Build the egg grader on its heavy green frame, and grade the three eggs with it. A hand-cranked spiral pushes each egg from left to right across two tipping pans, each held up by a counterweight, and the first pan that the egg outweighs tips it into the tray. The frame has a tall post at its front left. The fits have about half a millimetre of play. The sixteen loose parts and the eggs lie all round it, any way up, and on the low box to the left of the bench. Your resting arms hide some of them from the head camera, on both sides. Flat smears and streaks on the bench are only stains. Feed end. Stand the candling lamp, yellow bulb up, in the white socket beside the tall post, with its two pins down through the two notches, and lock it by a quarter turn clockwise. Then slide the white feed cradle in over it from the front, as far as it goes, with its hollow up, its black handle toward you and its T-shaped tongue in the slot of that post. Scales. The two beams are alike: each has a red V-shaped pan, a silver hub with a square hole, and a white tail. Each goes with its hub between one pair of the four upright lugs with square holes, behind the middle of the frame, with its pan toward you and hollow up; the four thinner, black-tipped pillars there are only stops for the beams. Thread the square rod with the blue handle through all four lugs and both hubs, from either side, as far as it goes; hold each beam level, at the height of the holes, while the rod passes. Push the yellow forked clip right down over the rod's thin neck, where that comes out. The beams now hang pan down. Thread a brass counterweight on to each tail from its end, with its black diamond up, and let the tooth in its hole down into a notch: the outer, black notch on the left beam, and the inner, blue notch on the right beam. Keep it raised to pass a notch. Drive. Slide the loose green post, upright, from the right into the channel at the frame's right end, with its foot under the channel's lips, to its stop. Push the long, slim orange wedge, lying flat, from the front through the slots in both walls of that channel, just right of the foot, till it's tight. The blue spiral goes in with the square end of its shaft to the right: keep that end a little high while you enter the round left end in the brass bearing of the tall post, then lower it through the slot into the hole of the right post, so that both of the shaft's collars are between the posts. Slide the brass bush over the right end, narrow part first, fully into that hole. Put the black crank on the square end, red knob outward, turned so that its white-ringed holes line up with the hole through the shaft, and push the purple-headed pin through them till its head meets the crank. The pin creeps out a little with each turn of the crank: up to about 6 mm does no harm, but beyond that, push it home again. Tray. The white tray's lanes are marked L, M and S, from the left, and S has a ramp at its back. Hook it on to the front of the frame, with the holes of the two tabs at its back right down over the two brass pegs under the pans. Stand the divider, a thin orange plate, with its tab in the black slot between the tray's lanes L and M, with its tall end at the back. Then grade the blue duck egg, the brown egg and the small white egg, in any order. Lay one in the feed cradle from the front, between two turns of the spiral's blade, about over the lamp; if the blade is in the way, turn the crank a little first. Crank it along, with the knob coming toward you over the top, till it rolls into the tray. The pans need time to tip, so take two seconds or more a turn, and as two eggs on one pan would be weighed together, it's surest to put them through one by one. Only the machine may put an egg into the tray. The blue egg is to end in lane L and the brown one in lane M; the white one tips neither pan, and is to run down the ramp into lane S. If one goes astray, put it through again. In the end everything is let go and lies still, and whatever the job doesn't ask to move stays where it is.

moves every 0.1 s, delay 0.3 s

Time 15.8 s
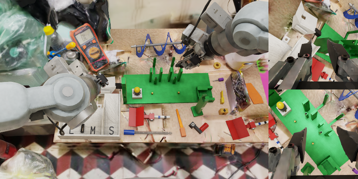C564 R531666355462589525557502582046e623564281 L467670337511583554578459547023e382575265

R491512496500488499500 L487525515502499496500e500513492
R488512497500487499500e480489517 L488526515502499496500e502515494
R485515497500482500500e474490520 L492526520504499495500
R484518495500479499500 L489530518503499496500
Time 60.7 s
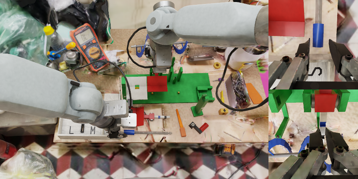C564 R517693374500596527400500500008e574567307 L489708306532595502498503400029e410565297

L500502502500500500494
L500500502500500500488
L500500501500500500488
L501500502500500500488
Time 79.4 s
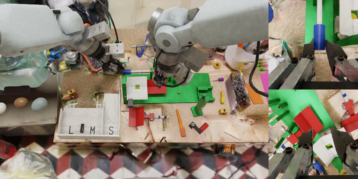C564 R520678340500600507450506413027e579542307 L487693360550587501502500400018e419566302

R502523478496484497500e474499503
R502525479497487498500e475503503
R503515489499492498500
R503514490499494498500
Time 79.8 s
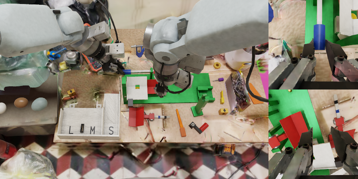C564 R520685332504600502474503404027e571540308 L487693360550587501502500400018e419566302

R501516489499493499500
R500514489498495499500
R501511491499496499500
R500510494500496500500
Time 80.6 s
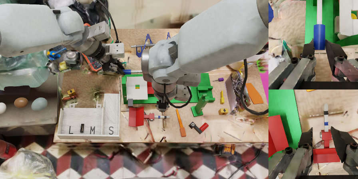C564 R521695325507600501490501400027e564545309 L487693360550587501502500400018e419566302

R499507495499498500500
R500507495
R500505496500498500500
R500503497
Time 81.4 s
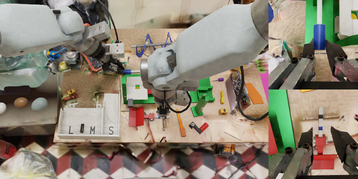C564 R522699323508600500496500400027e564549309 L487693360550587501502500400018e419566302

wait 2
R500509500
R500516500
R501514500
R501511502
R501511503e505514499
R502511501e506515499
R501507500
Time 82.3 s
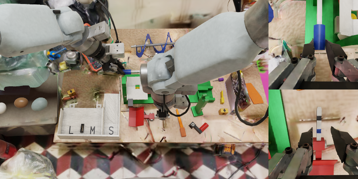C564 R521704322508600500496500400027e563553309 L487693360550587501502500400018e419566302

R500505501
R500506502
R500507501
R501507501
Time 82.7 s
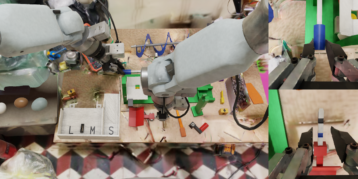C564 R522708322508600500496500400027e564557309 L487693360550587501502500400018e419566302

R501505501e505508499
R501502501500500500472e506506499
R500500500500500500472
R500500500500500500481
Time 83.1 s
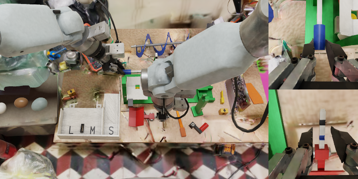C564 R522710323508600500496501400027e564559309 L487693360550587501502500400018e419566302

R500500500500500500493
R500500500500500500493
R500500500500500500493
R501486496
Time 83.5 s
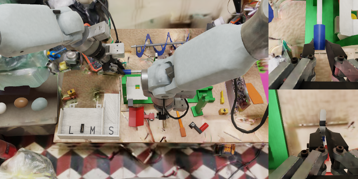C564 R522710323508600500496501400008e566558309 L487693360550587501502500400018e419566302

R501473493
R499461482
R498457471
R498449473
R499441485e502444494
R499448501501507500493e499447493
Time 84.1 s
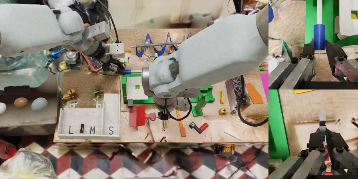C564 R523698316508600501496501400008e569549309 L487693360550587501502500400018e419566302

R502459508502512500493
R503479509502516501493
R502491511502519501493e501488497
R502499509501520501493e493491499
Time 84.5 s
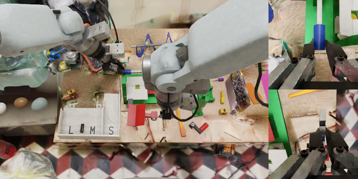C564 R522678313508600500487501401008e572534307 L487693360550587501502500400018e419566302

R503500515503520501493
R504501514503520501493
R503501511502520501493
R501501511501520502493e502501500
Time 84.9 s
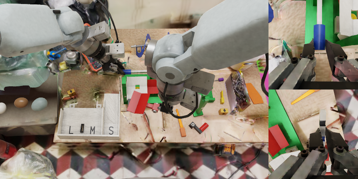C564 R523676317506600500459503409008e574530306 L487693360550587501502500400018e419566302

R501501512502520502493e503501500
R504501514502520501493
R502501512501520501493
R502501512502520501493
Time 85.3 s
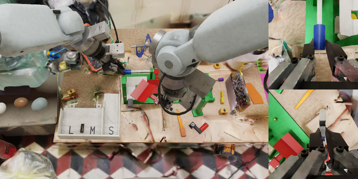C564 R524677321505600501435503424008e576532306 L487693360550587501502500400018e419566302

R501501512502520501493
R502501511501520502493e518513499
R502501512501521502493e521516498
R501501510501521502493
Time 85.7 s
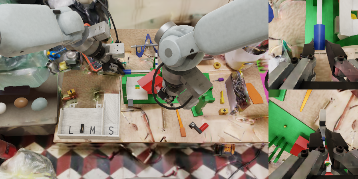C564 R525678324504600501416504446008e578534306 L487693360550587501502500400018e419566302

R500501511501520502493
R501501511501520502493
R503501512501521502493e516515497
R502501511501520502493e517517497
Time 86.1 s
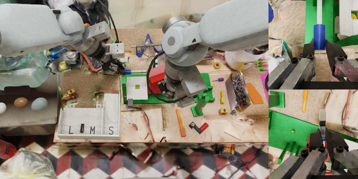C564 R526678328502600501404502473008e584538305 L487693360550587501502500400018e419566302

R501501511500521502493
R500501511500521502493
R501500512501520502493
R503501511501520502493
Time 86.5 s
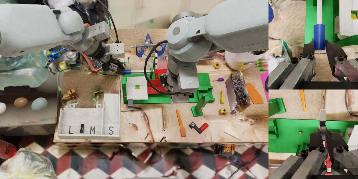C564 R527679331501600502400500502008e588543304 L487693360550587501502500400018e419566302

R502501511500520502493
R502501511500520502493e510514497
R502501512500521502493e510514497
R501501511500521502493
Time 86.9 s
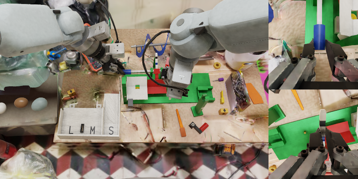C564 R528680335499600502405498531008e591546304 L487693360550587501502500400018e419566302

R502501512500520502493
R502501511500520502493
R503501511500521502493
R502501511500521502493
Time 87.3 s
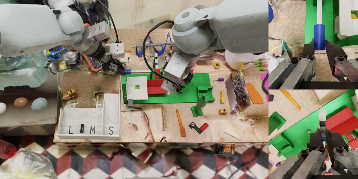C564 R528681339497600503418496557008e594550303 L487693360550587501502500400018e419566302

R502501512500520502493
R502501512500520502493
R502501512500521503493
R502501512499521503493
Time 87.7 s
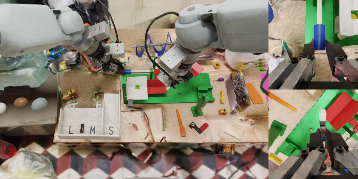C564 R530681343496600503438495578008e596554302 L487693360550587501502500400018e419566302

R502501512499520502493
R502500513499520502493
R502500512499521503493
R503501512500521502493
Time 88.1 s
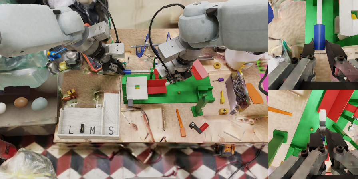C564 R530682347494600504464495593008e598558301 L487693360550587501502500400018e419566302

R502501511500520502493
R501501511499520503493
R503501512499521503493
R503501512499521502493e491484507
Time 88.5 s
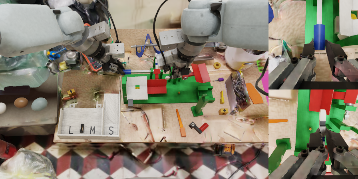C564 R531683350493600504492495600008e599562300 L487693360550587501502500400018e419566302

R504501512499520502493
R508500516500519500493
R509500515499519500493e484478509
R507500514499519501493
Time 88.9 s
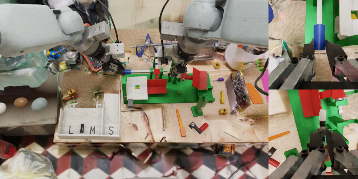C564 R530683353489599504522499597008e597561301 L487693360550587501502500400018e419566302

R506500515500519501493
R506501513499520501493e487488505
R504500513498520501493e486489505
R506499516499519501493
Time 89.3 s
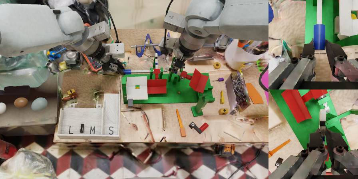C564 R532684358488599505549502587008e592554304 L487693360550587501502500400018e419566302

R506500515499519501493
R505501513498520502493
R504501512498520502493
R506501513499520502493
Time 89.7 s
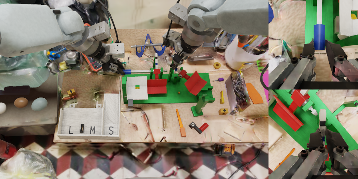C564 R533685362486599505572506569008e588552305 L487693360550587501502500400018e419566302

R505502511498519502493
R503502511497520502493e492499502
R504501513498520501493e492499503
R504500513499518501493
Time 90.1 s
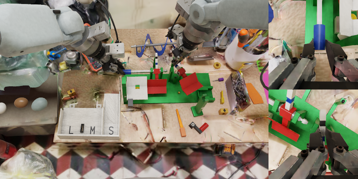C564 R534686365484599506588512545008e587553305 L487693360550587501502500400018e419566302

R504499512499516502493
R503500509499512502493
R503500509499513501493
R502500510499515502493
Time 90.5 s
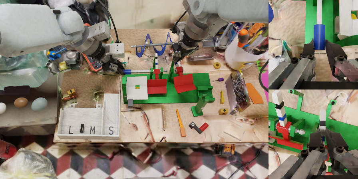C564 R534686369483598506597515520008e585554306 L487693360550587501502500400018e419566302

R502500509499513502493
R502500506500507501493
R502499504e505505498
R501499502e504504498
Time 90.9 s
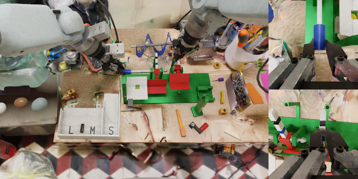C564 R535687372482598507598518502008e586556306 L487693360550587501502500400018e419566302

hold
hold
hold
R500501500
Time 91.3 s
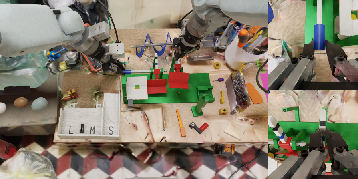C564 R535687373482598508598518500008e587558305 L487693360550587501502500400018e419566302

R500504500
R500506500499500500493
R500505501e501513498
R501502501e504511498
R502501501
R503501501500500497493
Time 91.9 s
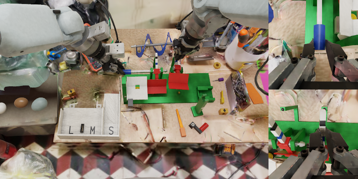C564 R535688372483598507599517501008e587559305 L487693360550587501502500400018e419566302

R502501501500500494493
R501501501500500492493
R501501502500500491493e489509502
R500501503501500491493e490512501
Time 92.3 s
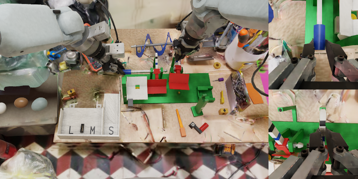C564 R536689372486599506599514501008e586562305 L487693360550587501502500400018e419566302

R499503502501501492493
R499505501500501495493
R498506501
R499505501e503513497
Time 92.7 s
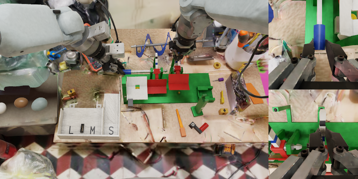C564 R536690372499600507600501500008e582564306 L487693360550587501502500400018e419566302

R499505500e505514496
R498506500
R499504500
hold
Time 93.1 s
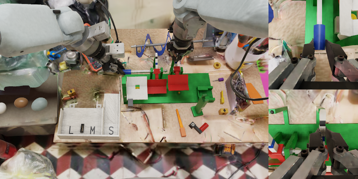C564 R536692372501600507600499500008e580567306 L487693360550587501502500400018e419566302

hold
hold
R499500501501499500493 L500499501
R499499501502499500493 L501498501
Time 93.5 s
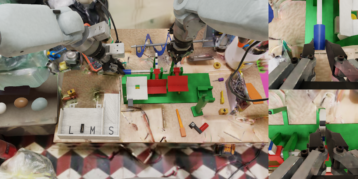C564 R536693372500600506600500500008e581569305 L487693360550587501502500400018e419566302

L504498501
L507498501
L506499501
L507499501
L508499501
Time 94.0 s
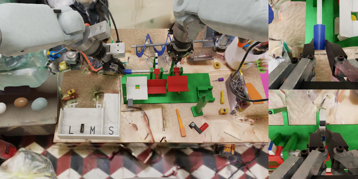C564 R536693373500600508600500501008e581569305 L488693360550587501502500400018e419566302

Re504504498 L507499501
Re504504498 L507499501
L508499501
R499501498 L509499501
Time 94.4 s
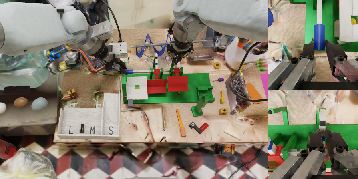C564 R536693373501600509600499501008e581569305 L490693360550587501502500400018e420566302

R499501498 L508499501
R499501498 L509499501
R499501498 L510499501
L510499501
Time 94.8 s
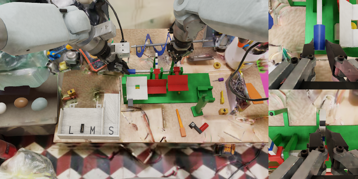C564 R536693373500600509600500500008e582570305 L492693361549587501502500400018e421566303

L508500501
L507500501
L507500501
L507500501
